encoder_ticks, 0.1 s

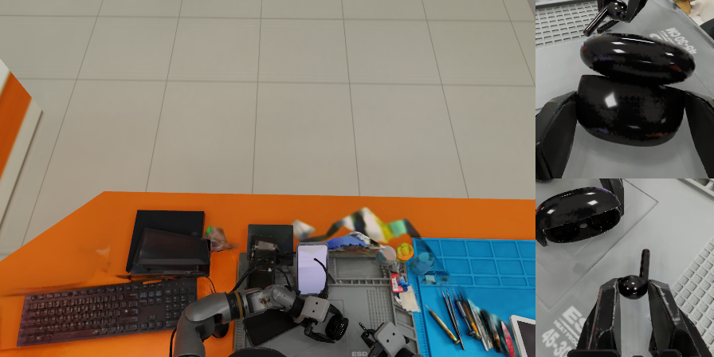R joints 38 -41 -37 -30 23 25 67, 156 -240 41, 52 51 -68, 68 -73 -3, 17. L joints -62 18 -77 13 -47 9 -39, 175 -164 24, -34 -86 -39, -94 35 5, 61. Camera 30 -11 1066, 47 2 -88, 3 -100 -1
2477,1580,1627,1711,2305,2329,2813,17,1338,2251,1167,2198,1512,2152,1604,61

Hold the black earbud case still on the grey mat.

2456,1530,1617,1749,2312,2278,2883,2,1391,2269,1186,2146,1487,2153,1681,50
